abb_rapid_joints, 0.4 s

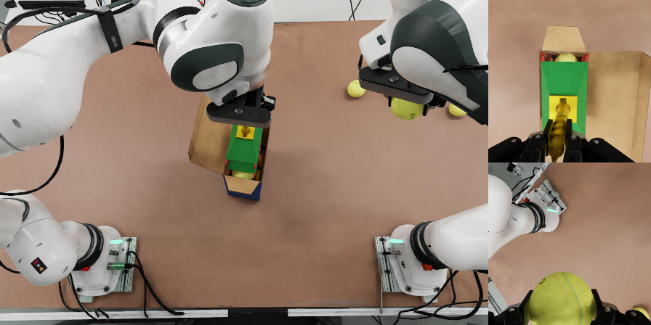R joints 21 -25 19 -110 -4 67 -107, 253 -330 488, -15 -36 -92, 57 73 -38, 68. L joints -46 2 -17 -96 1 98 126, 271 25 414, 0 0 -100, 16 99 0, 19. Camera -81 21 1039, 35 1 -94, 0 -100 -1
T_ROB_R: MoveAbsJ [20.9,-24.5,19.0,-109.6,-4.1,67.2,-107.0], vmax, fine, tool0;
T_ROB_R: g_MoveTo 68.1;
T_ROB_L: MoveAbsJ [-46.4,2.3,-16.8,-96.5,1.0,98.2,126.0], vmax, fine, tool0;
T_ROB_L: g_MoveTo 19.0;

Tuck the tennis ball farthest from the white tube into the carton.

T_ROB_R: MoveAbsJ [24.3,-24.6,25.4,-107.8,-3.8,67.5,-103.5], vmax, fine, tool0;
T_ROB_R: g_MoveTo 28.5;
T_ROB_L: MoveAbsJ [-46.4,2.1,-16.8,-96.7,1.1,98.3,125.8], vmax, fine, tool0;
T_ROB_L: g_MoveTo 0.0;
